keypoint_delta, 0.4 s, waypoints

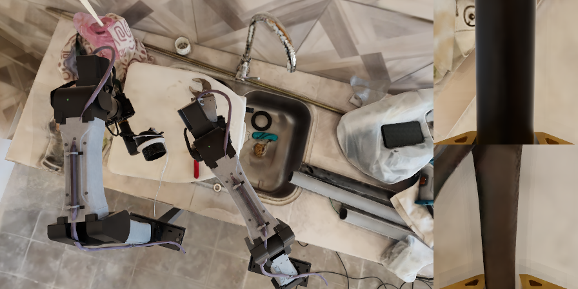R -12 708 157, 7 89 44, 97 -16 17, 14. L -288 647 179, -20 96 18, 90 10 43, 27. Camera 858, 0 99 13, 100 0 0

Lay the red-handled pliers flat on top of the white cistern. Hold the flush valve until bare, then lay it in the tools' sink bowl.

R500503500477504494520497502 L500500500476497488525503512
